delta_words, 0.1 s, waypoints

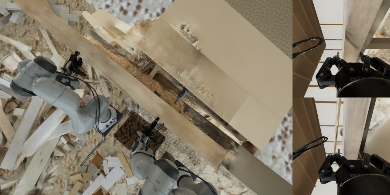R 94 1064 -18, 58 0 82, 0 100 -1, 75. L -592 1064 539, 33 0 94, 1 100 0, 76. Camera 1094, 0 99 14, 100 0 0

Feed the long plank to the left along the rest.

R right 11 up 3 near 6 tipaway 0 close 1 L right 7 up 3 near 2 tipleft 1 close 1
